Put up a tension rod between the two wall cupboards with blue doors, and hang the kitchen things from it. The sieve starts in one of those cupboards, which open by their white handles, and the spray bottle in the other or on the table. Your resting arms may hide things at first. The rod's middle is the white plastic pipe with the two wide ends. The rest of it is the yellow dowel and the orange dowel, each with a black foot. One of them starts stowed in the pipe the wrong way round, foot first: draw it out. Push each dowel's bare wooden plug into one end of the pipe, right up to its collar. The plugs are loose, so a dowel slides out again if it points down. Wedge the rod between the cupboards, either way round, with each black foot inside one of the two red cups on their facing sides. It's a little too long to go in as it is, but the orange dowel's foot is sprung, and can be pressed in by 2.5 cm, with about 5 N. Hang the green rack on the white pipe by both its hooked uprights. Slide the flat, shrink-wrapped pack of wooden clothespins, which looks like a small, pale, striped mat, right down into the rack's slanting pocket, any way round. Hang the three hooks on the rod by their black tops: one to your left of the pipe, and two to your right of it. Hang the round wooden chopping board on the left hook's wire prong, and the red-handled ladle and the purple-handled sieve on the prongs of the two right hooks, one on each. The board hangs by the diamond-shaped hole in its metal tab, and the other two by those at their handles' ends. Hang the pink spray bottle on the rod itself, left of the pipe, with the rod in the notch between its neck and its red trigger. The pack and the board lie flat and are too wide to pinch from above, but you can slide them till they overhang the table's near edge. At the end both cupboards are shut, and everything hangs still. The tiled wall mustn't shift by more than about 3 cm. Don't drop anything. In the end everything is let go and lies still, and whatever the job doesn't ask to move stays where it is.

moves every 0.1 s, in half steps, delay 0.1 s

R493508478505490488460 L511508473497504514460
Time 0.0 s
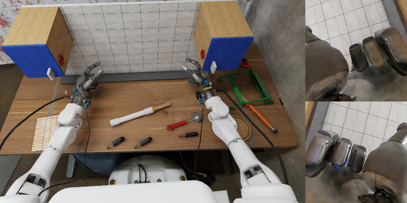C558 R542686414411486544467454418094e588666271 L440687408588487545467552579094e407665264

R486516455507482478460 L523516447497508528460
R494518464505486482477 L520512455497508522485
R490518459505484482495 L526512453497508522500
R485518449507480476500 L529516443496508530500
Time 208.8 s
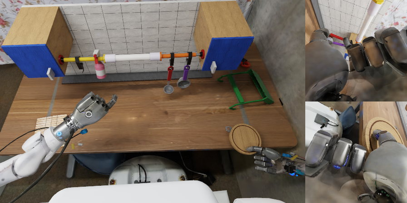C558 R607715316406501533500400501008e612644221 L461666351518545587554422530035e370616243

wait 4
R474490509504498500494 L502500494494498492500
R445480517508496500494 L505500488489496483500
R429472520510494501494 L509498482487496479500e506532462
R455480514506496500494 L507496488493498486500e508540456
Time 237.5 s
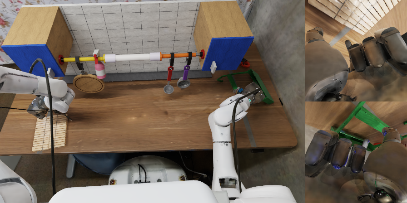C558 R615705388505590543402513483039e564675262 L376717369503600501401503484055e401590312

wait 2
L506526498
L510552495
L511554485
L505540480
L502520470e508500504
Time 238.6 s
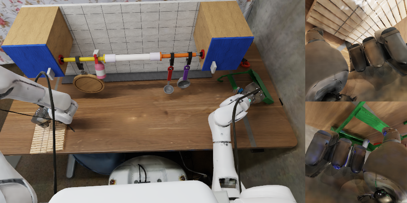C558 R615705388505590543402513483039e564675262 L378726359504600503401504484055e404591314

L497502434
L497502446
L498500456
L499482480490500499500
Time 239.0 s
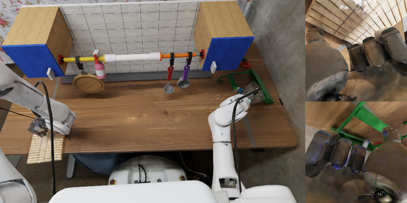C558 R615705388505590543402513483039e564675262 L378726349503600501401504484055e407586315

L500462498486500499500
L500438506480500499500
L498424500474500499500
L498450502484500499500e497464490
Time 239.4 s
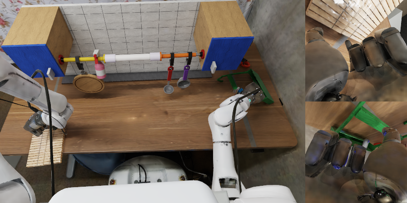C558 R615705388505590543402513483039e564675262 L378716346505599485401502484055e408580315

L498480506e488492491
hold
L504502500
hold
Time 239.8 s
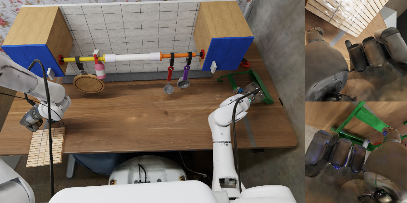C558 R615705388505590543402513483039e564675262 L378714348505599484401502484055e407576314

hold
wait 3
R502522508 L504498500503510488485
R501546516 L508496504505520474485
R503550516 L506492498508520470495e400480423
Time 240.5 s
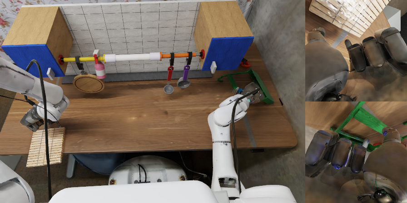C558 R615707389505590544402513483039e563675263 L379714348510598485401508490046e404575311

R503540512 L508492498508518470500e395494408
R505524510 L516492501508518468500
R504516508 L516490507508520468500
R504506504 L512490503508520468500e418532386
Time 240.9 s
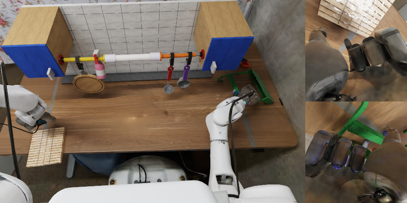C558 R615715391505590543402513483039e561675264 L380713349528595487405529506042e385575293

L510492501508518468500e426552378
R502500500502500500460 L514492507508518468500
R502498500502500500460 L513488513510520468500
R502500500500500500485 L505488510510520468500e473578396
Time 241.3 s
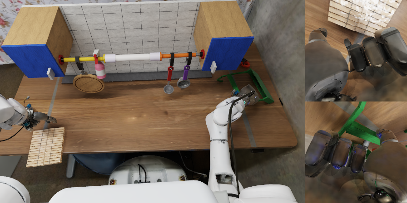C558 R615715392505590544402513483017e561675265 L382712349546587485416549523042e372584272

R500502498500500500485 L508492506508518468500
R500500498500500500485 L507490512510518468500
R500500500 L503490512510520468500
L500494506510520470500
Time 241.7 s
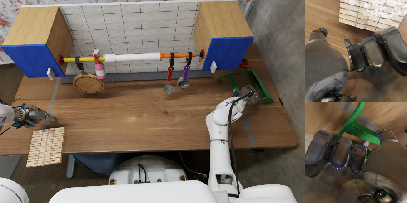C558 R615715392505590544402513483017e561675265 L386710351565573481437566540042e369595259

L498498500509518472500
R500490500 L504494500515516473500
R500478498 L510494499519514475500
R503462490 L516492495523510475500
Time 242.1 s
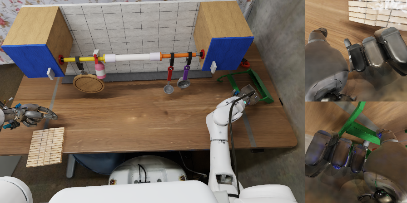C558 R615714391504590543402513483017e561675265 L388708352575562479455572553042e369597262

R505448486 L522490491525506477500
R505440482 L527490485529498481500e499534472
R503440478 L533486486531492484500
R503462488 L539482484533490484500
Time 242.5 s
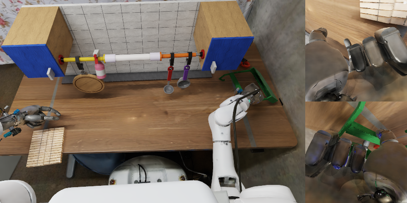C558 R615705387504590543402512483017e564675262 L393704351585553492466564569042e369604260

R502482498 L543482484533490486500
R500494502 L543488476529488485500
R500492502 L545488476529488485500
R500492502 L545486478531488486500
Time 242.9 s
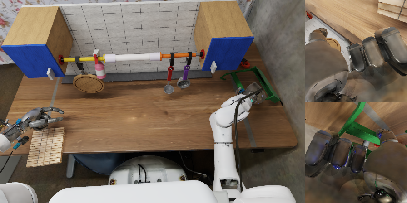C558 R615704386504590543402512483017e565675261 L401699350589544513465548580042e370608259

R502492502 L545486478531488486500
R502494502 L543488478531488488500
R502496500 L539488482531486488500
L537484486531486486500
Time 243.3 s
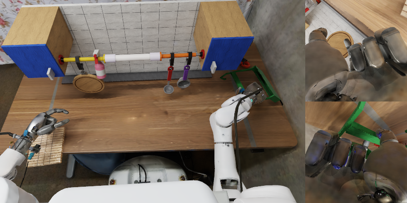C558 R616703386504590544402513483017e565675261 L409695346590531531460531586042e372617263

L537484488531486486500
L532484494529486487500e512572457
L528482497527488487500
L520476499527488489500e514566425
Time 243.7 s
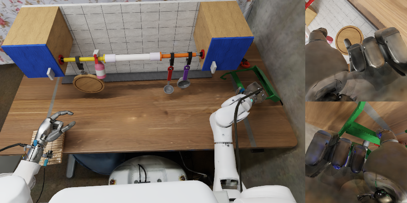C558 R616703386505590544402513483017e565675261 L416694344590518540456520588042e374628262

L512480501518490493500e511548440
L510480501518490495500e513544449
L510482499516492495500
L508484500514494495500
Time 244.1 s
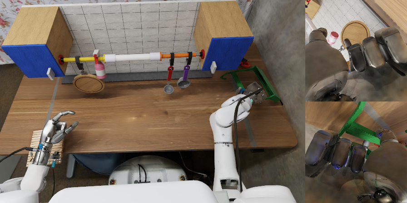C558 R616703386505590544402513483017e565675261 L419691343588510547453512587042e377637252

L506488500512494495500
L508490498512494495500
L508490498512494495500
L500492500506496498500
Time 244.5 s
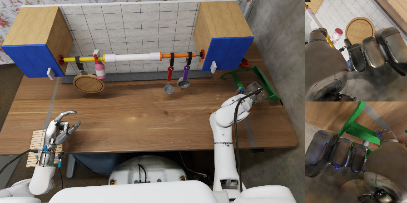C558 R616703386505590544402513483017e565675261 L422689342586502550450506586042e380644247

L496494502
hold
hold
hold
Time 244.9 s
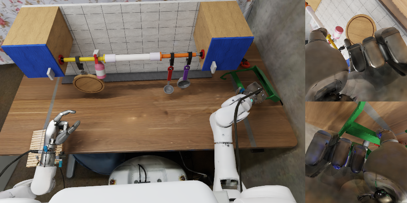C558 R616703386505590544402513483017e565675258 L422689343586501551449505586042e381646245

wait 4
R487492475498492496490 L508500498506500508500
R473484449497484490490 L514500497511502519500
R465486434497480488490 L512498501513500523500
R474498457498486492490 L498496506507498514500
R476496457496486492490 L502494504507500512500
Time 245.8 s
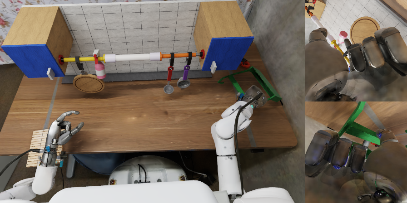C558 R611700378506590543405519474017e568676249 L425689342586509550451494587042e382647243

R471488446497482490490 L514498499511502519500e507508480
R465484434497480488490 L516496499513502523500e509510476
R478496455496488494490 L502496502507498512500
R478494457496488492490 L502492504509498512500
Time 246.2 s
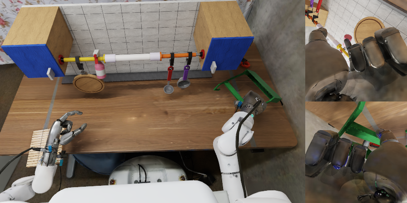C558 R606697368508590543410525463017e572674234 L428689341586517549454482587042e383648239

R471488446497482490490 L514496499511502519500
R465486434497478488490 L516496499513502523500e507506478
R480494455496486492490 L508494502507500512500e511512477
R480494455497486490490 L504492502509500512500
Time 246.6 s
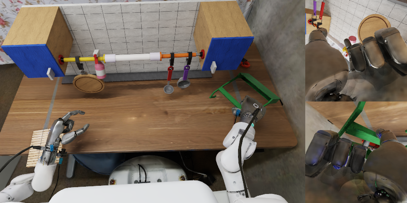C558 R600694359509590542417530453017e576670221 L431689341584525549459471586042e383648237

R469490448497480486490 L512494501513502523500
R465492444495480488490 L514494501513502523500
R463496444493478486490 L518494499513502523500e509508474
R457492444493476482490 L522496497515502527500e516512467
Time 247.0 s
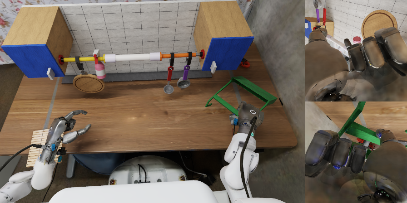C558 R593692349512590541429537440017e581662208 L435689340580535549468457584042e383648235

R468496456495482488490 L508492500513500519500
R462500458493480488490e536452462 L508488504515502523500
R454496454491474482490e544444460 L520494499516504531500
R464498466493480488490 L516492499511502519500e517514475
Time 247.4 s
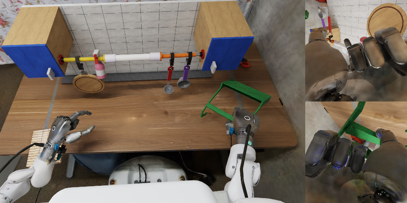C558 R585690340517590540445542428017e587653199 L438689340573545551479443579042e385649230

R464502466493480488490 L516494497511504519500e526524471
R456498460493476482490 L516496497517504527500
R467498470495482488490 L506488504515502519500
R464504468493482490490 L514492499513504519500
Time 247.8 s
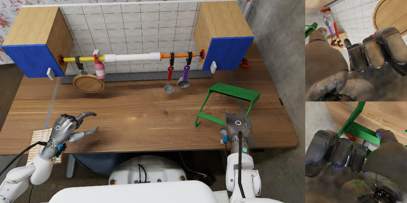C558 R577690334519590539459543420017e593644194 L442689339568550553490434575042e387650227

R454498466491474482490 L522504493517508529500e511508485
R442496461489468479490 L526500491520510531500e513512485
R442500463489470481490 L522496495521508529500
R444500467489470481490 L522496495522510531500
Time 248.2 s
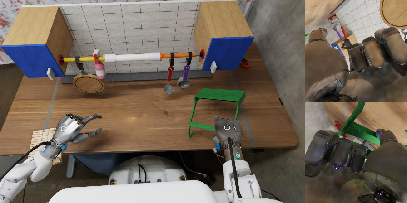C558 R567688327524589538482543411017e599636193 L447691337559558556511425566042e387650225

R442500469489468481490 L527500489520514531500
R443498475489468479490 L527502489521516529500
R445496481489468481490 L527502489521516529500e498498502
R442492489491468484490 L526504491521514529500e498498500
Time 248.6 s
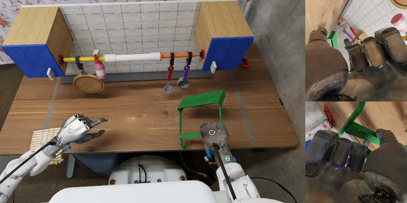C558 R554689322527589537509536407017e607631197 L452693335551563559535422552042e385648226

R442490495495468482490 L524500493521514529500
R442486507497466484490 L525504489520516531500
R439484513495464486490 L527504487521516529500
R443480527499464486490 L529504487521516529500
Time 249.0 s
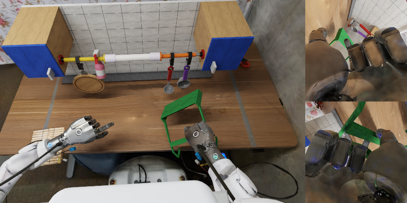C558 R542688320528588538535527410017e614631209 L457694333544564563557426536042e383646227

R442474539501464486490 L531506490519518529500
R445476547501466488490 L532504492519518527500
R447476557505466488490 L532500496519516527500
R469484548505478490490 L524498497513510517500e483478517
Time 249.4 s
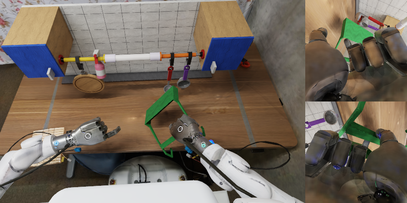C558 R529685327524587543559522422017e620634229 L462696331537564567575437519042e380642230

R473488551504482492490 L522496499511510515500e483478521
R465492558502478492490 L524504497511514519500
R463490564504478492490 L528498499513514519500
R464488570504480492490 L528498501513512519500
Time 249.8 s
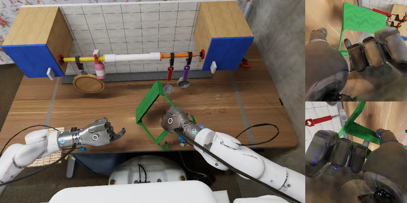C558 R522684336521586547571520432017e621635249 L466696331535563570583445507042e378639234

R462492570502478494490e475534587 L530498502513514519500
R462490576504478494490e470536585 L532496502513516517500
R477490553504488498490 L520496503507508510500
R475490551502488496490 L522498503507508510500e495490526
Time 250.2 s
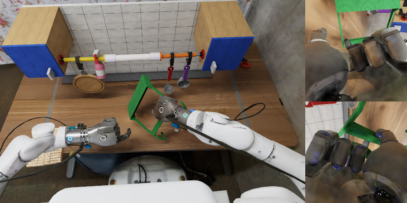C558 R515683346518584551580518443017e617640263 L471696332534561572589455497042e377638238

R465496554500482494490 L526500505509512516500e494492536
R458490570502480494490 L534496506513516519500
R473490549502488498490 L524496503507510510500
R489492523 L530494508509512512500
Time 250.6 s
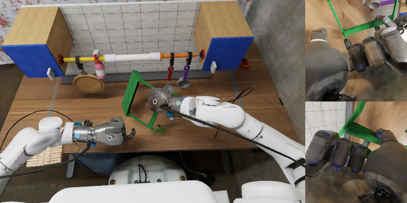C558 R508683356514583554587515454017e612643275 L476695333533559573593465486042e377638245

R500498506 L541496514515518523500
L555488517519524527500
L559486515519526525500
L538490508511516515500
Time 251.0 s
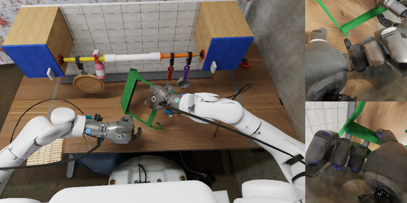C558 R508683356514583554588515454017e611643277 L483695336532557575595483473042e379641254

L534492506509514512500
L532498508511514517500
L538490508511514515500
L524494501508510508500
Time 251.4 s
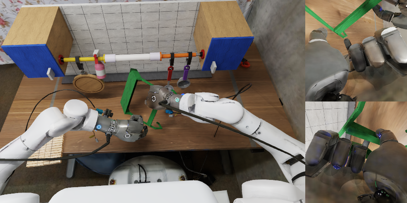C558 R508683357514583553587515454017e611643277 L489694338533555577593496463042e383644263

L518496503506508508500
L518500503506508508500
L520496503506508508500
L518498501504508508500
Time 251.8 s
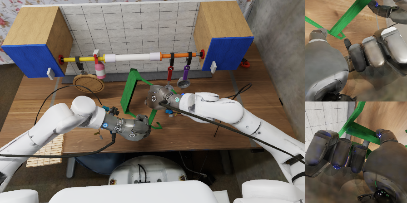C558 R508682357514583553587515454017e611643277 L493694339534553578590505457042e386645270

L518496503506508508500
L516496503506506508500
L514498501504506506500
L510498501
